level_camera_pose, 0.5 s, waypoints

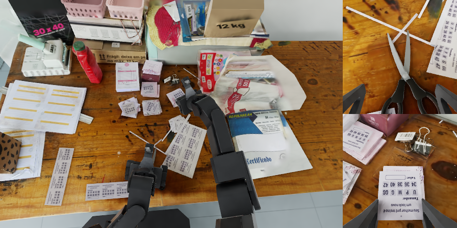R 110 772 458, -38 71 59, 84 0 54, 49. L -18 764 166, 7 86 51, 99 0 -13, 87. Camera 821, 8 89 44, 100 -8 0
R527693365462571559584500554049 L495691292507586551599500487087

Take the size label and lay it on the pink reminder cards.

R527693365462571559584501554039 L498699289505587549599500489089
